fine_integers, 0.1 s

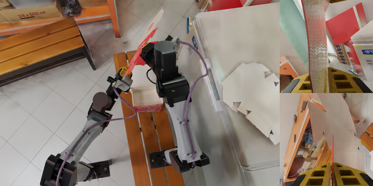R 428 -158 624, 87 15 -48, -35 -50 -79, 2. L 397 -69 534, 76 -64 14, -54 -74 -40, 3. Camera 75 -68 1222, 29 -5 -96, -16 -99 0
42771,-15825,62449,-20223,10403,-10832,227,39741,-6929,53429,16357,-10202,22064,263

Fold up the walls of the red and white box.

42745,-15696,62615,-20212,10227,-10705,136,40308,-5978,53960,16108,-12549,23013,54
